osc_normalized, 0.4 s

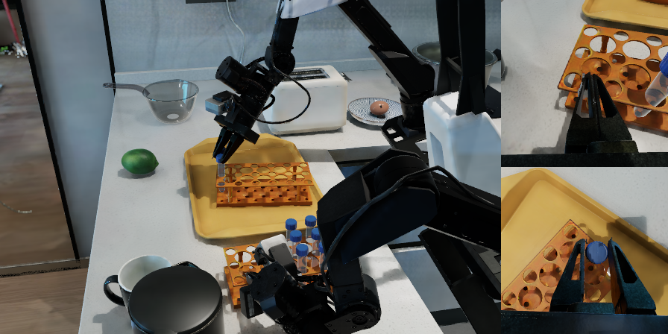R 462 -223 110, 53 40 -75, 60 -80 0, 20. L 430 120 67, 38 -88 -29, -92 -39 -4, 0. Camera 491 745 658, -8 -85 -51, -100 10 0

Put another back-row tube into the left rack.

[0.013, 0.009, 0.093, -0.002, -0.010, -0.003, 0.81, 0.000, 0.000, 0.000, -0.009, 0.000, -0.001, 1.00]
